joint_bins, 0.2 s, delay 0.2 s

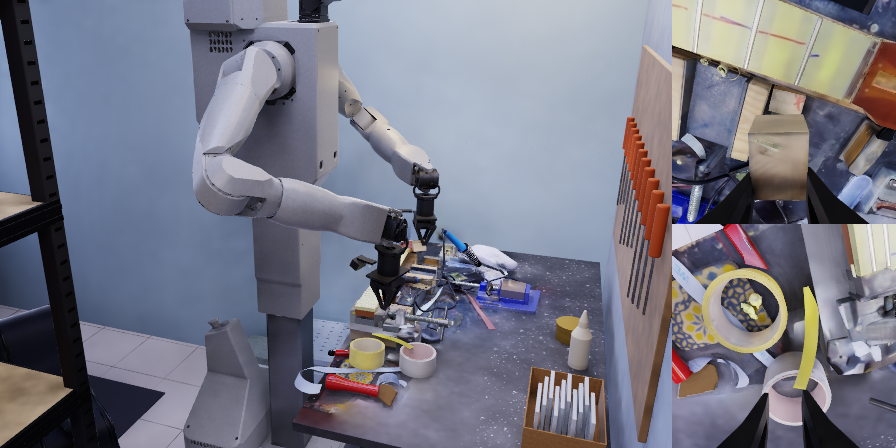R joints -28 -65 63 108 41 28 68, 402 -303 161, -5 1 -100, 31 95 -1, 20. L joints 13 55 -49 -110 -50 -24 71, 386 229 134, 0 -7 -100, -34 94 -7, 31. Torso joints -62. Base. Camera 771 -1726 912, -31 89 -34, 94 33 0

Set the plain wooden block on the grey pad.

128 128 128 128 128 128 128 57 135 117 119 135 120 110 131 0 128 128 128 128
